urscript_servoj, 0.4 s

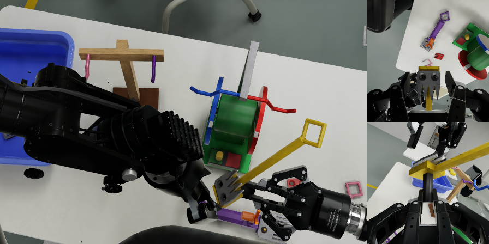R joints 25 -42 28 86 23 43 -27, 260 -41 286, 6 99 -12, 89 0 45, 18. L joints -122 32 18 -122 48 -30 12, 231 28 333, 5 -41 -91, 88 46 -16, 61. Camera 78 32 1034, 35 9 -93, 25 -97 0
servoj([0.4392, -0.7280, 0.4805, 1.4989, 0.3943, 0.7511, -0.4696]) # right
rq_move(203) # right
servoj([-2.1341, 0.5509, 0.3141, -2.1293, 0.8380, -0.5321, 0.2048]) # left
rq_move(77) # left

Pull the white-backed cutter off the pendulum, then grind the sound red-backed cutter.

servoj([0.4395, -0.7300, 0.4778, 1.5063, 0.3959, 0.7451, -0.4716]) # right
rq_move(255) # right
servoj([-2.1308, 0.5486, 0.3141, -2.1293, 0.8380, -0.5303, 0.2055]) # left
rq_move(75) # left
